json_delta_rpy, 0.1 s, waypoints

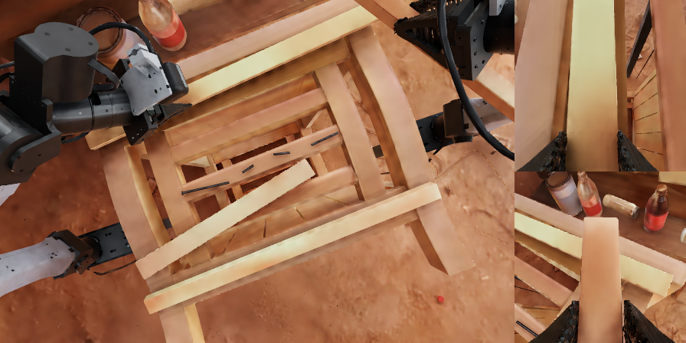R 131 -221 422, 56 49 -67, 53 -83 -16, 30. L 176 82 296, 6 -71 -70, -100 -6 -2, 31. Camera 0 3 811, 6 0 -100, -32 -95 -2

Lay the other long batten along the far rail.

{"right": {"position": {"x": 1.2, "y": -0.6, "z": -2.1}, "rotation": {"roll": -0.4, "pitch": -0.2, "yaw": -0.5}, "grip": 0.00}, "left": {"position": {"x": 1.6, "y": 0.9, "z": 2.1}, "rotation": {"roll": -1.8, "pitch": -1.8, "yaw": -0.2}, "grip": 0.00}}
